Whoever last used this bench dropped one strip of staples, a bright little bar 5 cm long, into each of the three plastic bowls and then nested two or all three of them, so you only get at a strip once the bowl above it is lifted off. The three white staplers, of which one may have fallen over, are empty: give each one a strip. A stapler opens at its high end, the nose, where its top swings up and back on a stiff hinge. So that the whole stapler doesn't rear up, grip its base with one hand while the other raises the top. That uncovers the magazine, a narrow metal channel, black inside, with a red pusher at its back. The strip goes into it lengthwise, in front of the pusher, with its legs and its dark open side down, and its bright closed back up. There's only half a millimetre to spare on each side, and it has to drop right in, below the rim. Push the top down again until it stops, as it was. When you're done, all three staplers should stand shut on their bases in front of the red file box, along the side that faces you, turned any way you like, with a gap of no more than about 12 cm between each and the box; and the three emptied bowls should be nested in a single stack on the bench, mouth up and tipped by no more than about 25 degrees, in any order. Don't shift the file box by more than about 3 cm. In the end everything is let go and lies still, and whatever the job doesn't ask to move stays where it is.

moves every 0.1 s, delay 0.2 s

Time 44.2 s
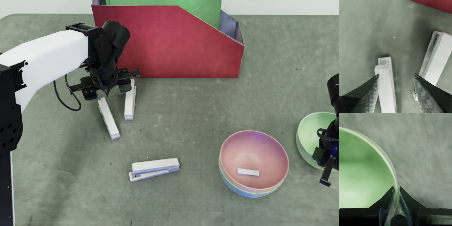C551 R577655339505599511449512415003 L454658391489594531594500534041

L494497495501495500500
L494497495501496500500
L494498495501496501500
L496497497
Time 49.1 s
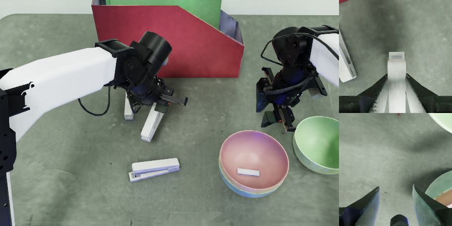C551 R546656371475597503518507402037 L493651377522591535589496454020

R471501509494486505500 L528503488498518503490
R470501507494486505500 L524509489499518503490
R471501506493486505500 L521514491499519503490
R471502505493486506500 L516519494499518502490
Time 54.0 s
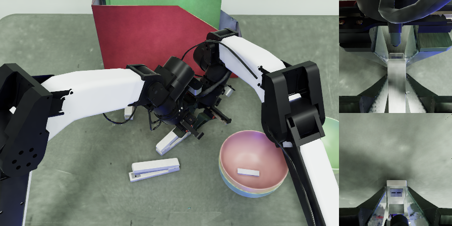C551 R507672372460584464567499426022 L504663372536588530566499425020

R506501506 L490475491514501484500
R505501505 L488478489514501485500
R504501504 L487481488514500485500
R503502503 L485486487514500485500
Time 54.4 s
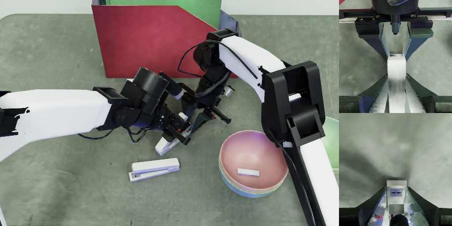C551 R508672373460584464567500425022 L500655368552573544566499425020

R503502503 L484489487514500485500
R503502502 L485492488512500487500
R502502502 L486495488510500489500
R502502502 L489497490508500491500
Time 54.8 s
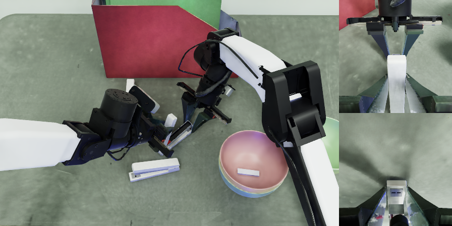C551 R508672373460585465567500425022 L494652363566551556565499424020

R502501501 L491498492507500493500
R501501501 L494499495504500496500
L497499498
L498499499
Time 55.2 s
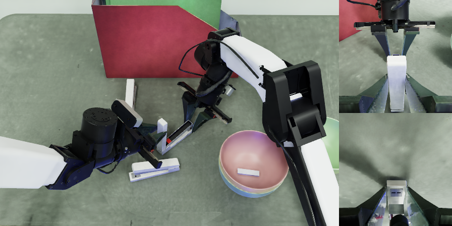C551 R508672374460585466566501425022 L491651360569541559565500424020

L498499499
R500501499499500499516 L498499499500500500514
R500501499499499500516 L499499498500500500506
R496499495497500502514 L499496501
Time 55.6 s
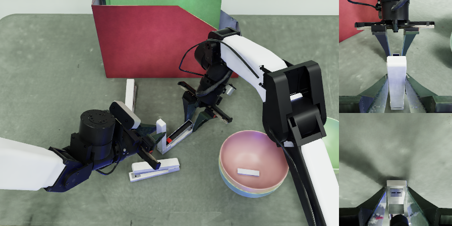C551 R510673375463587468567501426024 L491653360570542558564499424024

R491499487494499504500 L499489507504497498500
R492499488494499503500 L499490507504497498500
R493499489495499503500 L499493506503498499500
R494499493497499502500 L500496503
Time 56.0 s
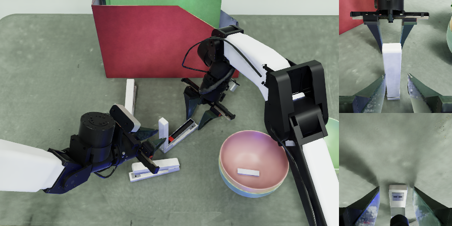C551 R511673377462587469566501425037 L491653359570542558564499423027

R502486501499502500488 L500498502
R509472506500504497488
R510470507500504497492
R510467500500509494500
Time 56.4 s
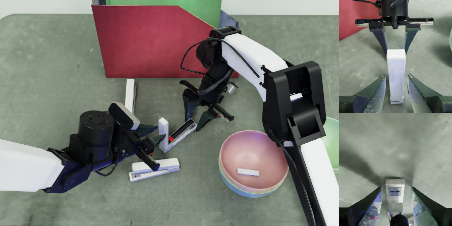C551 R510669376463587467566499425027 L491652360569541559565499424027

R511466493499514490500
R508470495500512492500
R507469491501512493500
R509469486501514491500
